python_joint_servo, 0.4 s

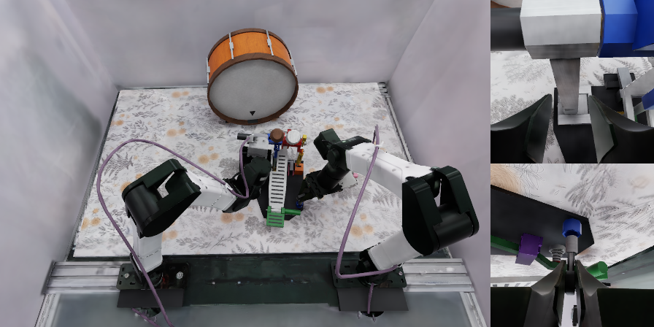R joints 21 90 54 -52 -15 91, 217 -141 62, -7 24 -97, -94 -34 -2, 9. L joints -54 111 49 38 -44 -15, 362 4 74, 95 -12 -29, -14 -99 -3, 42. Camera -126 23 853, 51 2 -86, 0 -100 -2
right.servo_j([0.358, 1.577, 0.940, -0.911, -0.263, 1.582])
right.gripper.move(0.009)
left.servo_j([-0.938, 1.929, 0.863, 0.658, -0.760, -0.260])
left.gripper.move(0.042)

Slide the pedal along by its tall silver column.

right.servo_j([0.358, 1.577, 0.940, -0.911, -0.263, 1.583])
right.gripper.move(0.000)
left.servo_j([-0.925, 1.931, 0.889, 0.692, -0.761, -0.253])
